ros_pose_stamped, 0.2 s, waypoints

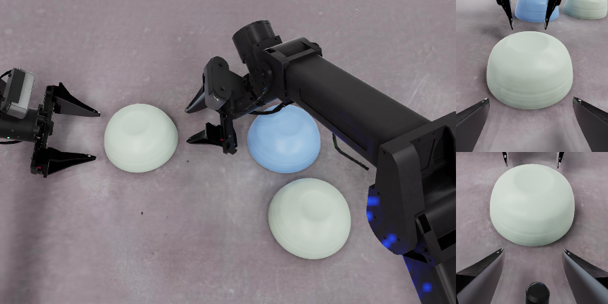R 447 88 38, -10 77 -62, 99 14 1, 61. L 420 267 31, 12 -90 -42, -99 -13 1, 89. Camera 79 4 604, 49 3 -87, 5 -100 0
right_pose: {position: {x: 0.4469, y: 0.0879, z: 0.0385}, orientation: {x: -0.590, y: -0.681, z: -0.287, w: 0.324}}
right_gripper: {position: 0.0611}
left_pose: {position: {x: 0.4201, y: 0.2666, z: 0.0306}, orientation: {x: 0.636, y: -0.555, z: 0.402, w: 0.355}}
left_gripper: {position: 0.0885}

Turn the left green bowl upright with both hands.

right_pose: {position: {x: 0.4423, y: 0.0878, z: 0.0346}, orientation: {x: -0.593, y: -0.678, z: -0.279, w: 0.333}}
right_gripper: {position: 0.0597}
left_pose: {position: {x: 0.4199, y: 0.2666, z: 0.0303}, orientation: {x: 0.637, y: -0.553, z: 0.401, w: 0.357}}
left_gripper: {position: 0.0886}
